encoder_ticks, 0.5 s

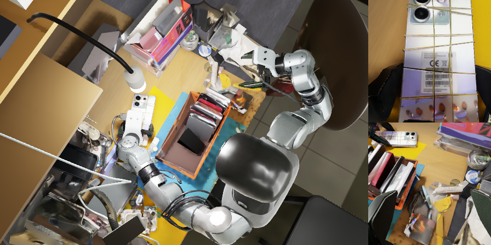R joints 9 -38 -66 -48 15 74 85, 175 -268 184, 72 38 -59, 43 -90 -7, 82. L joints -68 19 -34 48 -4 29 -50, 383 16 12, 26 -58 -77, -92 -40 -1, 76. Camera 134 123 1142, 11 -17 -98, -84 -54 0
2155,1616,1297,1501,2223,2890,3016,82,1280,2263,1660,2598,2004,2377,1474,76

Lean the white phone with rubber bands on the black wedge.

2155,1616,1297,1501,2223,2890,3016,82,1211,2355,1552,2158,2033,2790,1406,35
